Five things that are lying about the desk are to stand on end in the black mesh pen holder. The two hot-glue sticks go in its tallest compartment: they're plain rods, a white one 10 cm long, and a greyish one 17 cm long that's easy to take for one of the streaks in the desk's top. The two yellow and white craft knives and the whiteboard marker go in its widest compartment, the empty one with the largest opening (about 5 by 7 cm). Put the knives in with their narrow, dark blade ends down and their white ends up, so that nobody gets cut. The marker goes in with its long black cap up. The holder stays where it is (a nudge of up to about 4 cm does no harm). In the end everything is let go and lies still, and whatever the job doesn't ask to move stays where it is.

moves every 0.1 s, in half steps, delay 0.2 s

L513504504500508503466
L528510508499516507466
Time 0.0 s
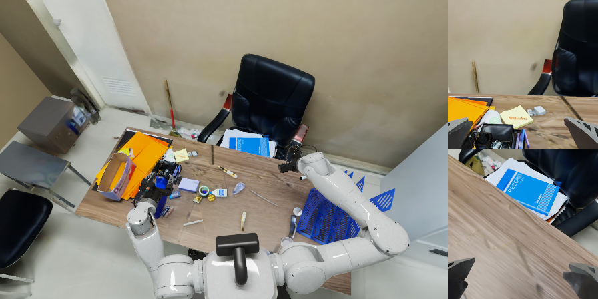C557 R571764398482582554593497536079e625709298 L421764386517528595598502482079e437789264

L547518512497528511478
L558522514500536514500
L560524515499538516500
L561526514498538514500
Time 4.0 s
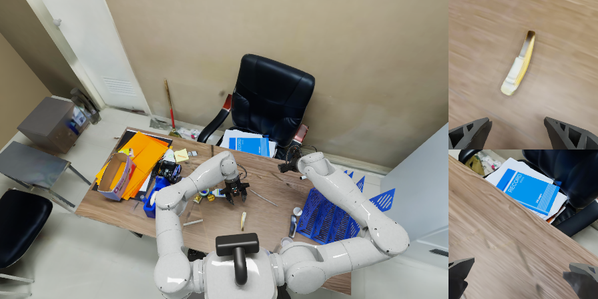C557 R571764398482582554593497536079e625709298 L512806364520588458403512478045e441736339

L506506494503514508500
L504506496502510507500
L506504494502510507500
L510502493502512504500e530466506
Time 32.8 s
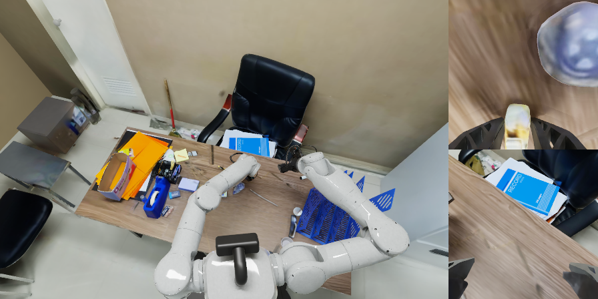C557 R571764398482582554593497536079e625709298 L506822412475593526446508416020e474731340

L499474501
L499446501500498497490
L468420511498488490490
L437412517495478485490
L426426520497476483490
L437446514498478484490
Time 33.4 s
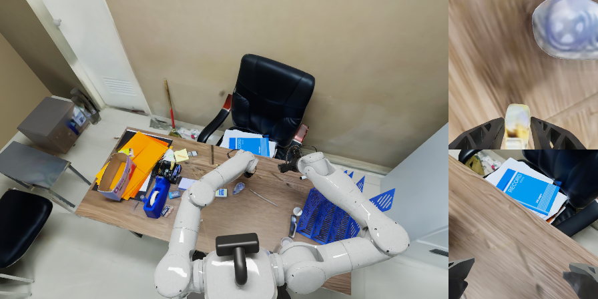C557 R571764398482582554593497536079e625709298 L504814412477595523449508415020e469725341

L441460507497480486490
L459472505497488492490
L456472505498486490490
L451470503497484486490
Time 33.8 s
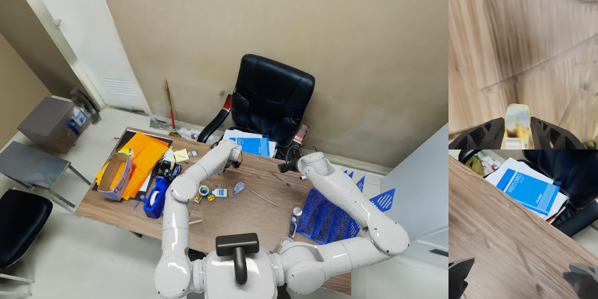C557 R571764398482582554593497536079e625709298 L488802415484597517466510407020e453718343

L431462509498478484490
L459472505498486490490
L459474502498488490490
L450470500500484486490
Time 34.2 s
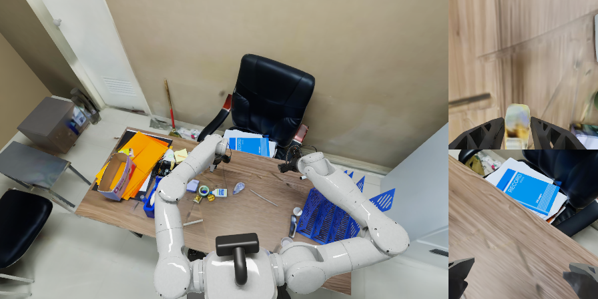C557 R571764398482582554593497536079e625709298 L478797415491599513478511403020e443715341

L429464505500478483490
L459474502500486489490
L458474501500488489490
L449470496500484486490
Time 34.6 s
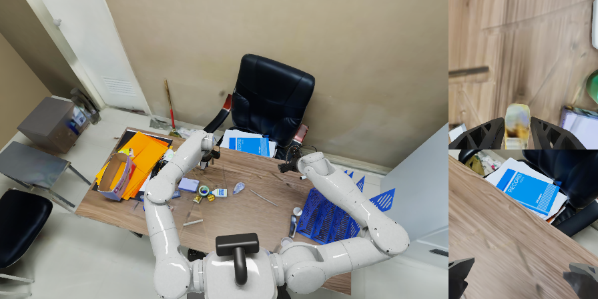C557 R571764398482582554593497536079e625709298 L468793415498599511489511401020e435713339

L429464499501480484490
L460476498500488489490
L460476498500488489490
L449472496501484484490
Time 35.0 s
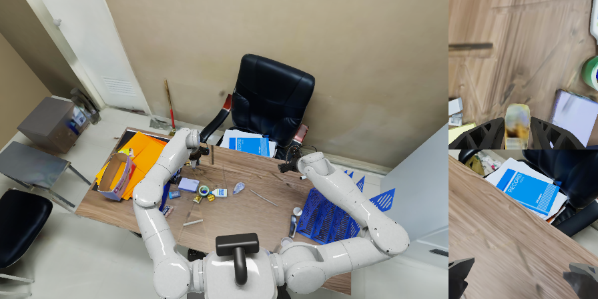C557 R571764398482582554593497536079e625709298 L457787415506599511503511401020e424712335

L429466496502478483490
L460476498501488490490
L463476495501488490490
L450472491502484486490
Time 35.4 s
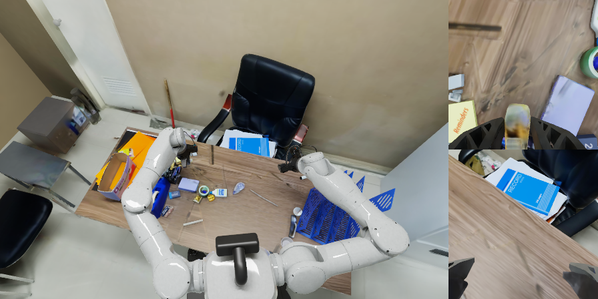C557 R571764398482582554593497536079e625709298 L446783414514598512515510402020e416712330

L430468492502478483490
L435468490504478482490e458490463
L435468490505478480490e459490461
L432472488504480484490
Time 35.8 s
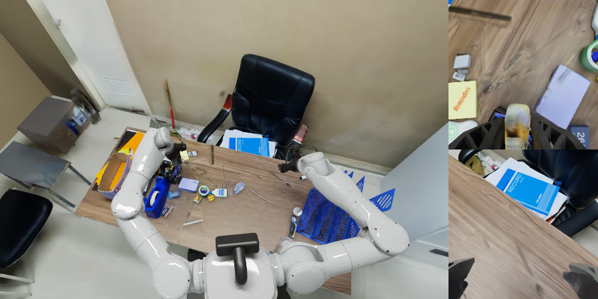C557 R571764398482582554593497536079e625709298 L436778412523596515527508404020e409711324

L436476486504480484490
L435474485504478482490
L439474486504480482490
L439474486505480483490
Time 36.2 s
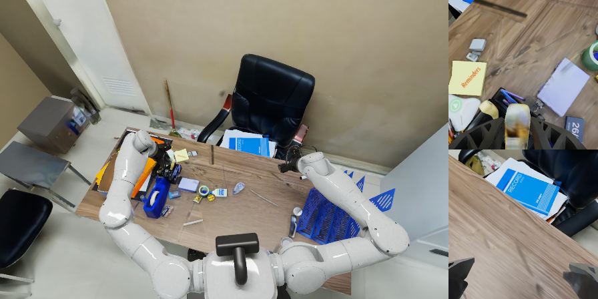C557 R571764398482582554593497536079e625709298 L423773409532592521542506410020e402711317

L437474485507478481490
L440478485505480483490
L443478484505480483490
L444480480505480483490
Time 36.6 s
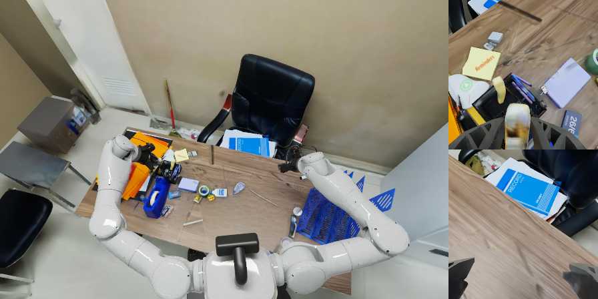C557 R571764398482582554593497536079e625709298 L411769406540587529556502417020e396712309

L444482480505480483490
L467490491504488490490
L474492492503490494490
L477490492503490491490
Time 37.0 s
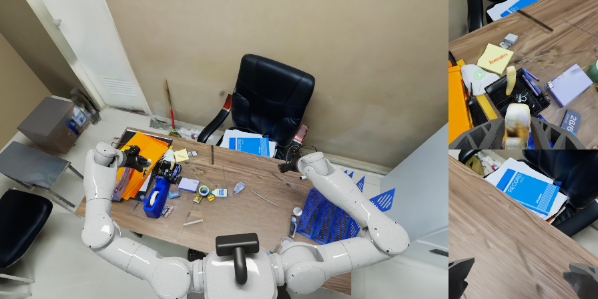C557 R571764398482582554593497536079e625709298 L400765402545581537566498425020e392714302

L473490491503490491490
L479492493503492494490
L484494493503494494490
L486494495503496494490
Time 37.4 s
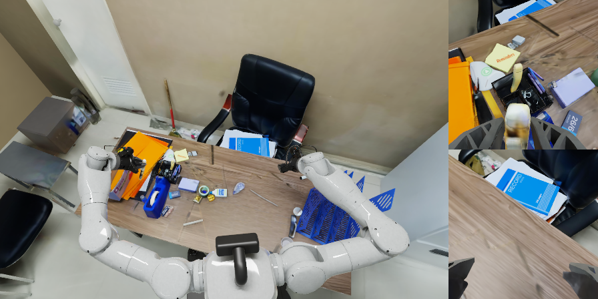C557 R571764398482582554593497536079e625709298 L396764401546579541570496429020e391715299

L489496495501496496490
L487496496501496496490
L489496497501496496490
L490496496501496496490
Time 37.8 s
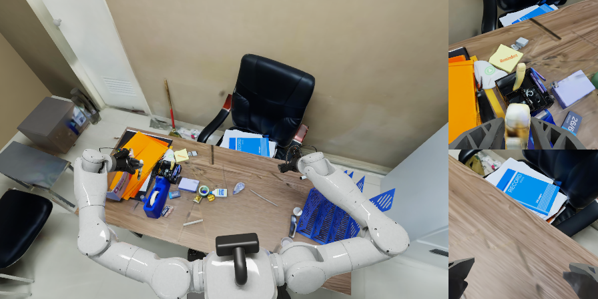C557 R571764398482582554593497536079e625709298 L393763399547577544572494431020e390715297

L494496497
hold
hold
hold
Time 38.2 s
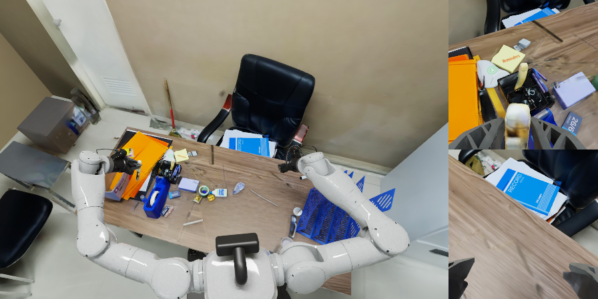C557 R571764398482582554593497536079e625709298 L391762399548575545574493433020e389716297

L516502524507496496490
L530506547514492491490
L540514557517490488490
L543516560518490487490
L538516550515492490490
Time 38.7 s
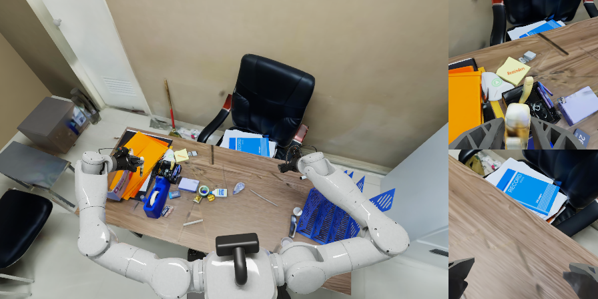C557 R571764398482582554593497536079e625709298 L394762405549570552577494436020e390717297

L538518550517490488490
L540516557522488485490
L532516539514492491490
L526518530514492491490
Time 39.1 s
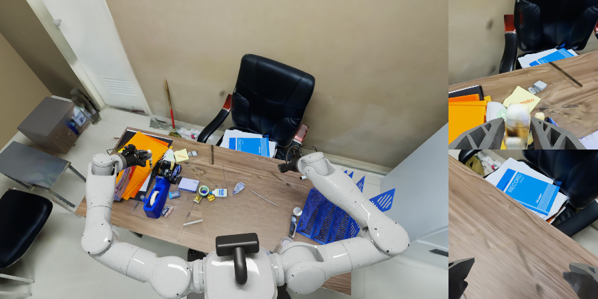C557 R571764398482582554593497536079e625709298 L401764417550557565581496442020e390721298

L526512539521488487490
L526526530517490488490
L523526522512492490490e504534501
L513546510507496493490e507534504
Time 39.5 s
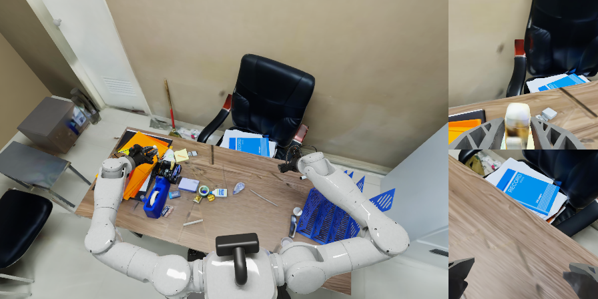C557 R571764398482582554593497536079e625709298 L406767425548544576585496448020e390726299

L507568501
L500556497
L499554499
L500552500
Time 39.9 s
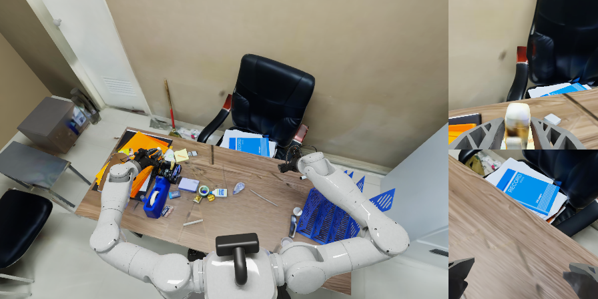C557 R571764398482582554593497536079e625709298 L409776427548538579586495450020e392731300

L500560497
L500536497
L500528500
L500526500
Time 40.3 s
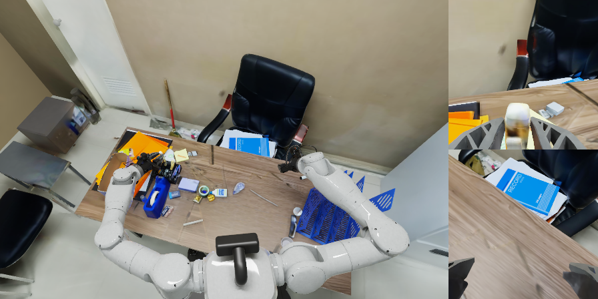C557 R571764398482582554593497536079e625709298 L409785427548539579586495450020e393734302

L501530499
L500524497
L501520499
L500516500
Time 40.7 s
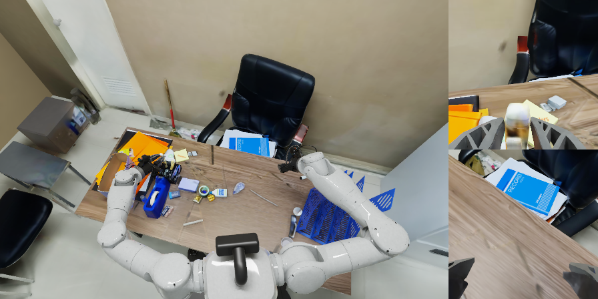C557 R571764398482582554593497536079e625709298 L409790427548539579587495450020e394736303

L501516499
L500516500
L501518499
L501512499
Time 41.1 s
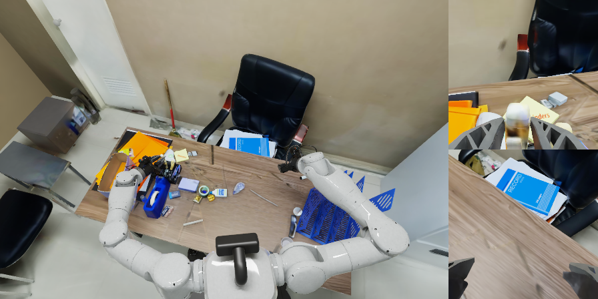C557 R571764398482582554593497536079e625709298 L409793428548539579587495450020e395738304

L501506499
hold
hold
hold
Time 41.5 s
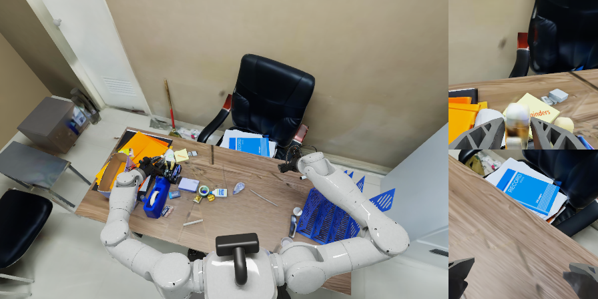C557 R571764398482582554593497536079e625709298 L409794427548539579587495450020e396738305

R500500500500500500461 L500502500500500500515
R500500500500500500461 L500502500500500500515
R500500500500500500474 L500500500500500500513
R500500500500500500494
hold
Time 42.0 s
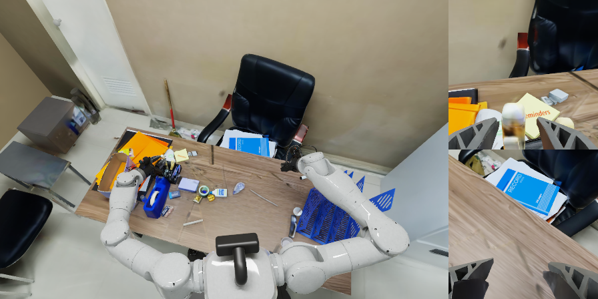C557 R571764398482582554593497536044e625709298 L409795427548539579587495450033e396738305

hold
hold
R504506501497494494500 L497484494
R510514504494488489500 L494468492
R519524507490480482500 L493450485500502503500
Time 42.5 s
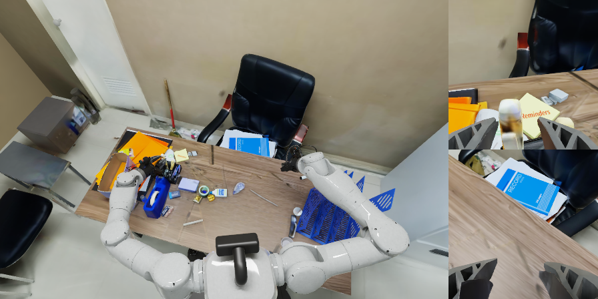C557 R571764398482582554593497537041e625708299 L409794427548539579586495450034e395738304

R524530506485476478500 L498444476502506504500
R527532506484474476500 L503442465502510507500
R526534508487474476500e466434536 L509448459497512509500
R526534508485476475500e457424539 L523472453496518510500
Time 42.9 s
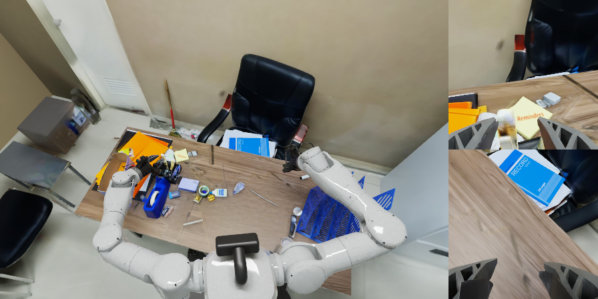C557 R574768399485588545585489551041e622703303 L408786423549540577585496448034e392734299

R534528508485474472500 L534496447496522513500
R530526509488474475500 L537518441495522514500
R528532508485474475500 L537522441495522514500
R518522504490486485500e454456531 L525514465496512507500
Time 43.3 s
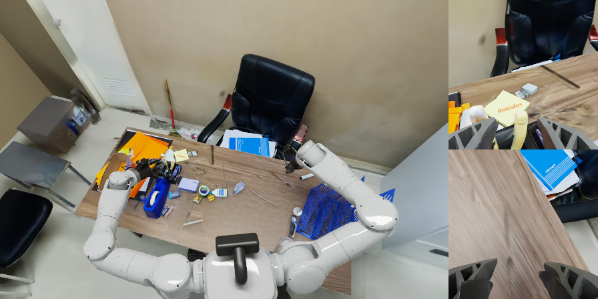C557 R579774400492594534571481568041e614691311 L413783412555547569578501437034e388729292

R520520505493486485500e451458531 L525514465496512507500
R527522506491478478500 L528520453495516511500
R520516505491484483500 L522516463496512510500
R517520502490486485500 L522516463496514507500
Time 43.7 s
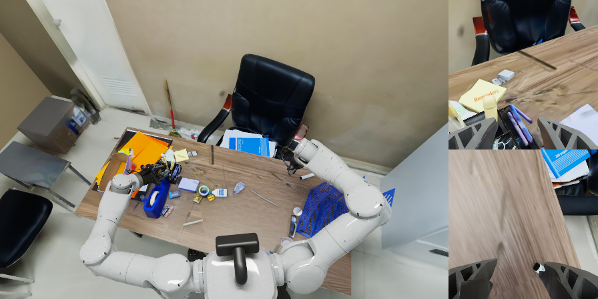C557 R582779402500596526557478579041e606684318 L418787403559553561570504429034e387728288

R521524507488480480500 L527522451495518511500
R516520504493484485500 L522516463496512507500
R518522504493484485500 L522514460496512507500
R523526505488478480500 L521522446495516511500
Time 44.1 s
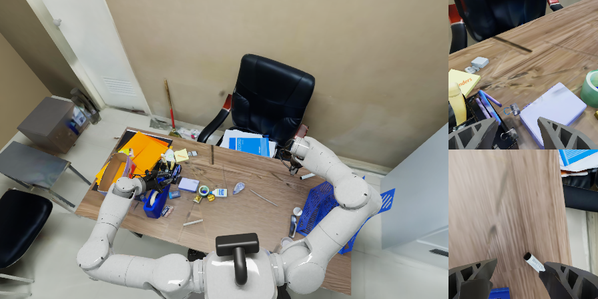C557 R586782403508598520544478587041e598682324 L423791395561559553562506422034e386727285

R516520504490484485500 L517516456495512509500
R517520505491484483500 L516514457494510506500
R521524507490478479500 L517520444495514509500
R516520504491484486500 L512516456495512509500
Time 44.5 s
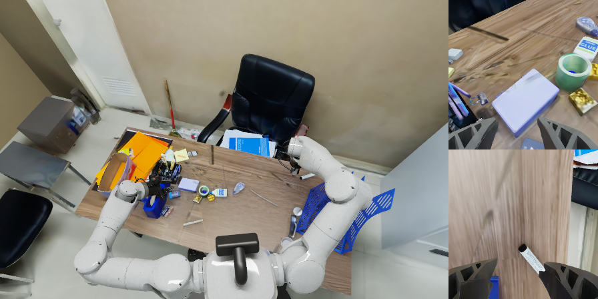C557 R589786404517597516530479593041e593682329 L427795386562564545555506417034e386726281

R517520502491484486500 L512516453495512509500
R524524506490478479500 L513520440493514510500
R514520502490484485500 L510514454494510506500
R514520502490484485500 L509512453494510506500
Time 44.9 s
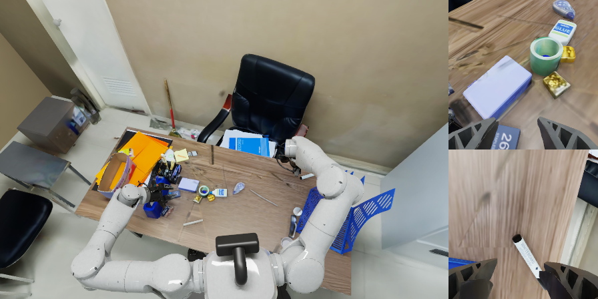C557 R592790405526596513515483597041e587684333 L430799376561570537546506412034e385725277

R523522508490478479500 L508518439495512509500
R516522504493484485500 L507514452496508507500
R517522502491484486500 L507512449494510506500
R521522507488478480500 L505514436493512510500
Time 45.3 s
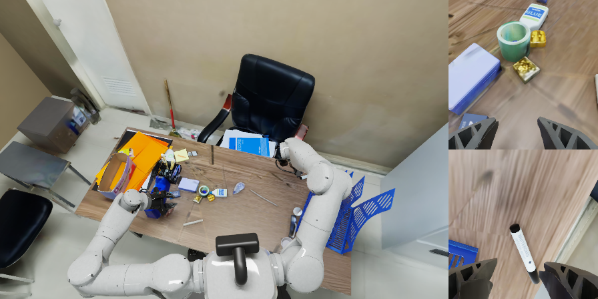C557 R596794406536593511500489599041e581686338 L432801365560574530540505408034e385724272

R514518502490484485500 L504512452494508506500
R514518502491486486500 L506508456496508504500
R519518507493484485500 L503510450494510506500
R516520504491484483500 L504510449494510506500
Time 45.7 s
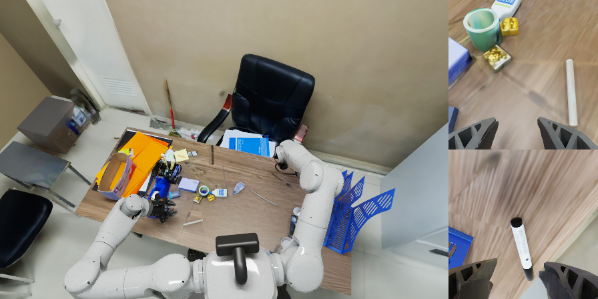C557 R599798407544589510487496599041e576689341 L433803356559578523533503406034e385722268

R510512501496490490500 L502506472497504503500
R507508501496492493500 L501504476497504503500
R509510503496492493500 L499504475499504504500
R509510503496492493500 L501504473497504503500
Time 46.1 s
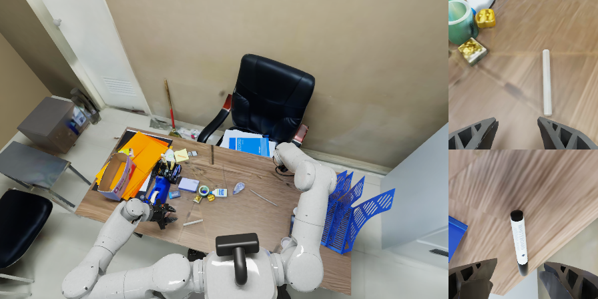C557 R601800408550586510477502597041e573692344 L433805348557580518528502404034e385721264

R509508503496492493500 L501504479
R506506503497494494500 L500504483497504503500
R504506501497496494500 L498504484e500488497
R506504503498496496500 L500502486e501486496
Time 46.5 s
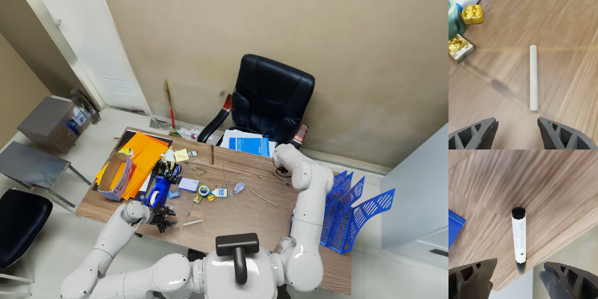C557 R602802408554584510472506596041e571694345 L434805344556581516526501403034e385720262

R506504503498496496500 L500502486500502503500
R506504503498496496500 L501502487
R504504501 L500500494
hold
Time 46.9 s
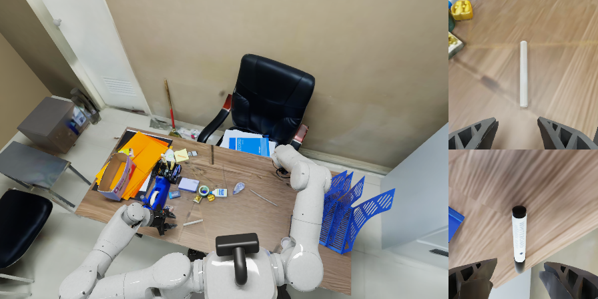C557 R603803408556582511470508595041e570695345 L434806340556582514524500403034e385719261

hold
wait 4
R517524502499498499500 L518522501
R531544502498500496500 L534540505
R530542495 L534536496
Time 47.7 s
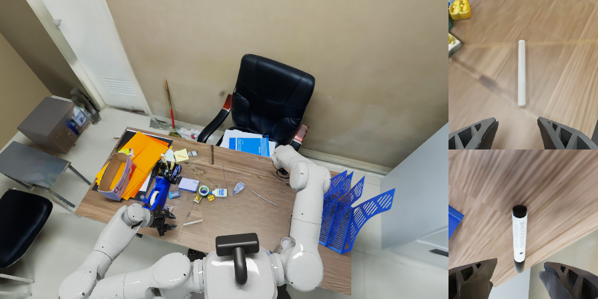C557 R604804409556582511469508595041e570696346 L434806341555582515524501403034e385719261

R523538497 L523532497
R521536501 L517532500
R520536497499500499500 L516534498
R517528497 L511528500
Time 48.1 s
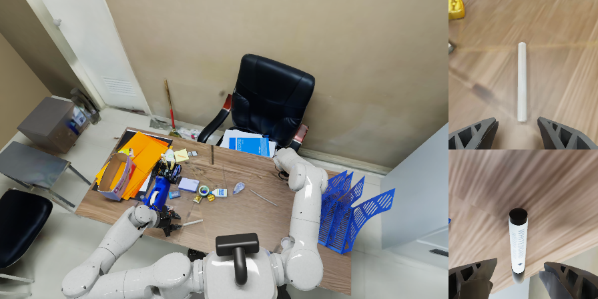C557 R609811409558581511469509595041e570703348 L440813341555582515524501403034e385721264

R511524497 L507524498
R511520497 L504520498
R508516497 L504518498
R504508498 L504512498
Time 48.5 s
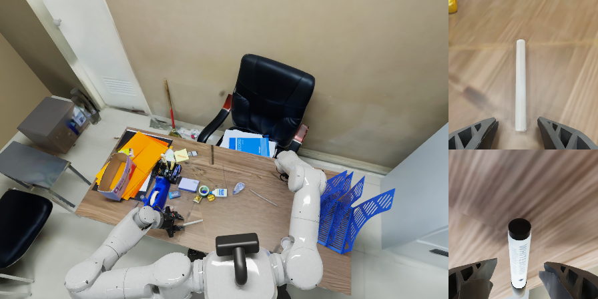C557 R611817409558581511469510595041e571707349 L442817342555582515524501403034e385723267

R504508498 L503512497
R506510500 L503514500
R507514498 L504514498
R506514500 L504514498
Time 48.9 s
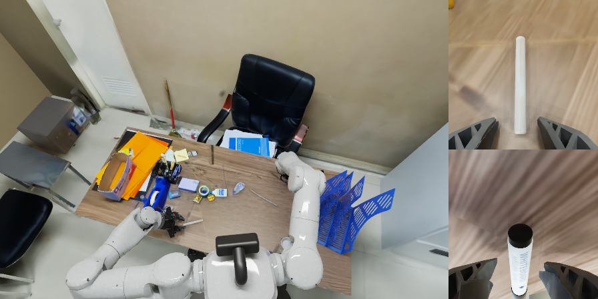C557 R612819409558581511469510595041e571709349 L442820342555582515524501403034e385724268

R504508498 L501512499
R501504499 L500506497
Re493502502
hold
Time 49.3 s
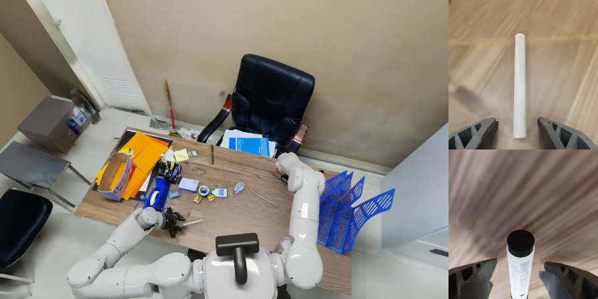C557 R613821409558580511469510595041e571711349 L443822342555582514524501403034e385725270

hold
hold
hold
hold
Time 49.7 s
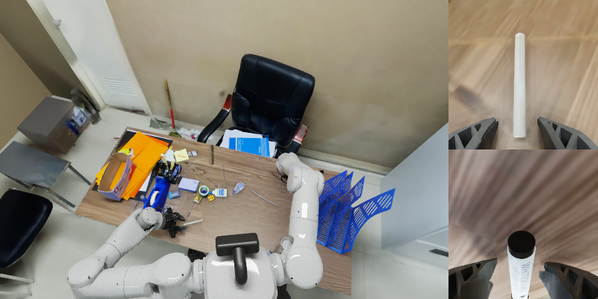C557 R613821409558581510469510595041e571711349 L443822342555582514524501403034e385725270

hold
R500500500500500500460 L500502500500500500466
R500500500500500500460 L500504500500500500466
R500500500500500500472 L500504500500500500479
R500500500500500500484 L500502500499500501491
R500500500500500500484 L500502500499500501491
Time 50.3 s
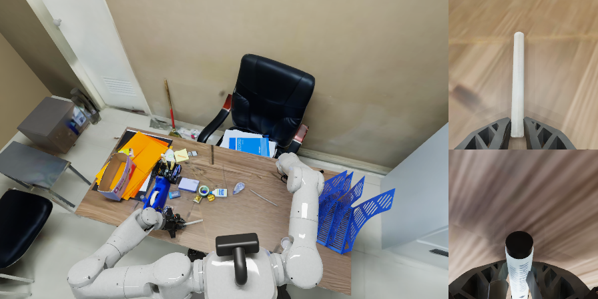C557 R613821409558581510469510595017e571711349 L443822342555582514524501403010e385725270

R500500500500500500484 L500502500500500500491
hold
hold
R490476502 L499478501
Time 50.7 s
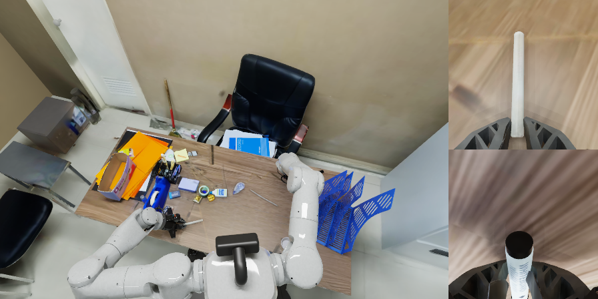C557 R613821409558581510469510595017e570711349 L443822342555582514524501403010e385724269

R480450503 L499454501
R472446506503490500490 L494434524503506508491
R472456506508478500490 L491432541506512517491
R476470499508478500490 L491440547507512515491
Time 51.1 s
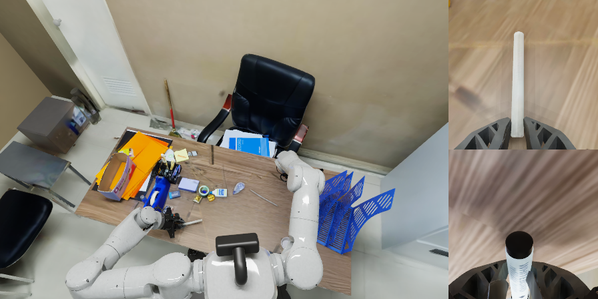C557 R611815410558581512468510594017e570706349 L442817341554583512523499403010e385723268

R472468498508474500490 L489450553506516520491
R463466501511466500490 L483456561506518528491
R473476496507478498490 L493466548506510517491
R470478497507478498490 L491468544506512517491
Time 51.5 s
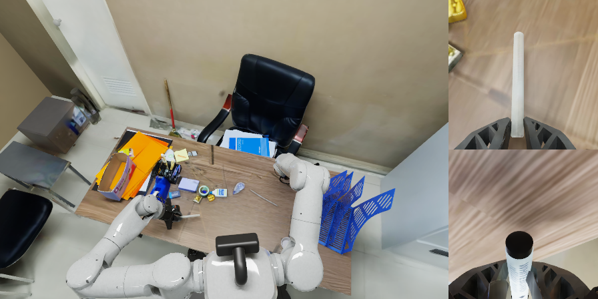C557 R605809411554579528451503587017e570696346 L439808349542590509513504401010e385724272

R458474504511468500490 L481468549505516527491
R445472500511462500490 L483456561508518530491
R442470500513462498490 L483456556508518530491
R438472499513464498490 L482458551509516531491
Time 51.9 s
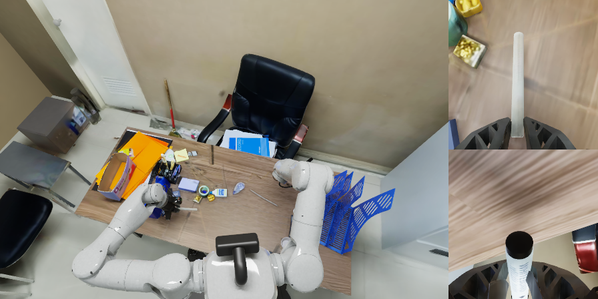C557 R597803412547576545434497575017e569688342 L436802357527596508501508400010e386726281

R433476497513464501490 L484458549509516531491
R429478499513462501490 L484458543506516531491
R429480499513464498490 L484458537506516531491
R458488498507478498490 L492472523505510518491
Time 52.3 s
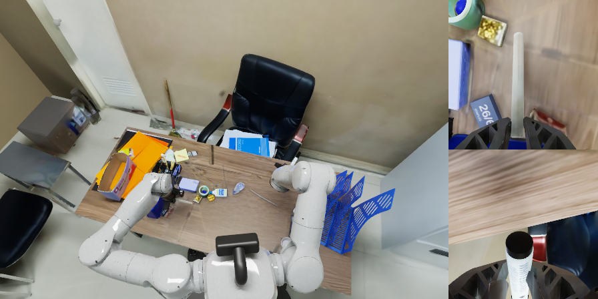C557 R584798413533570563416491554017e568682339 L431795367506599510486511402010e388726291

R455490498506478500490 L491474519503510517491
R439484503511470500490 L481468523503512525491
R452490498507478498490 L489472520505510518491
R452494496506478500490 L489472517505510518491e508462518
